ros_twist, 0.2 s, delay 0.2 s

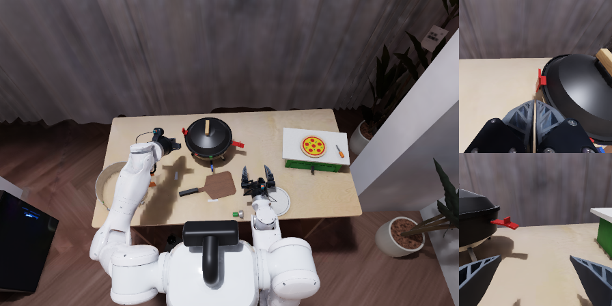R 476 -168 69, 99 8 -12, 8 -99 -8, 85. L 569 190 184, 71 -28 -64, -20 -96 20, 0. Camera -100 -43 1224, 50 -1 -87, -3 -100 -1

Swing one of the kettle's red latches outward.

right_twist: {linear: {x: 0.000, y: 0.000, z: 0.000}, angular: {x: 0.00, y: 0.00, z: 0.00}}
right_gripper: {position: 0.085}
left_twist: {linear: {x: 0.088, y: -0.068, z: 0.003}, angular: {x: 0.30, y: 0.19, z: -0.03}}
left_gripper: {position: 0.000}
